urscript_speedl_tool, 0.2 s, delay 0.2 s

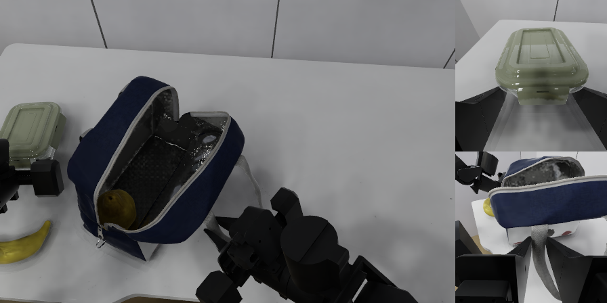R -17 541 243, -73 35 59, 63 -2 78, 16. L -380 634 419, -2 53 85, 100 0 3, 83. Camera 673, 0 82 57, 100 0 0

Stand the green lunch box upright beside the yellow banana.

speedl(in_tool([0.000, 0.000, 0.000, 0.00, 0.00, 0.00]), a=5) # right
rq_move(255) # right
speedl(in_tool([-0.004, 0.002, 0.005, 0.00, 0.00, -0.01]), a=5) # left
rq_move(127) # left
